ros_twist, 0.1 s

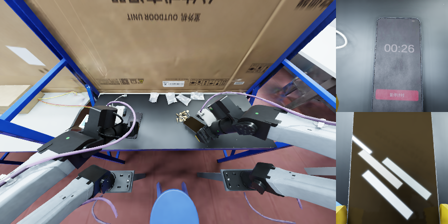R 206 -139 74, 22 23 -95, 61 -79 -4, 75. L 235 261 90, 62 -2 -79, -4 -100 0, 92. Camera 34 52 528, 54 -1 -84, -1 -100 1

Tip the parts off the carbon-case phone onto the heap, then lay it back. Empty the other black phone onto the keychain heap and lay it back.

right_twist: {linear: {x: 0.001, y: 0.001, z: 0.007}, angular: {x: -0.02, y: 0.02, z: 0.00}}
right_gripper: {position: 0.060}
left_twist: {linear: {x: -0.005, y: 0.004, z: 0.020}, angular: {x: 0.00, y: 0.00, z: 0.00}}
left_gripper: {position: 0.093}
